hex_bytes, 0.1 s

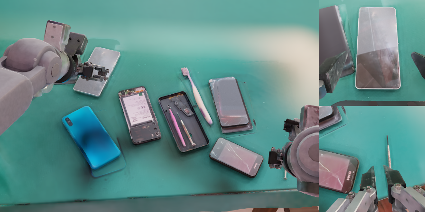R 270 811 413, 7 90 42, 99 0 -17, 15. L -178 798 674, 20 76 62, 95 0 -30, 88. Camera 853, 0 82 57, 100 0 0

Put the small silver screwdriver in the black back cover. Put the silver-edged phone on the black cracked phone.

7ED81D7F87F87F8802D417FB80E8067F38037EE007
